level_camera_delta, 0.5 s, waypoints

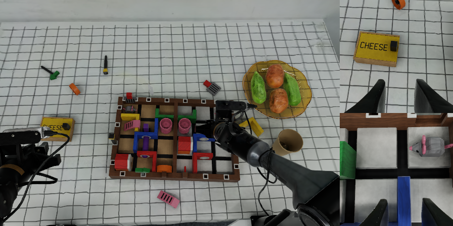R 160 784 317, 2 87 49, 100 0 -3, 27. L -311 631 194, -5 74 67, 100 0 8, 23. Camera 866, 2 91 42, 100 -2 0

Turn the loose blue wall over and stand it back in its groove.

R500525519501500500499 L500500500500500500499
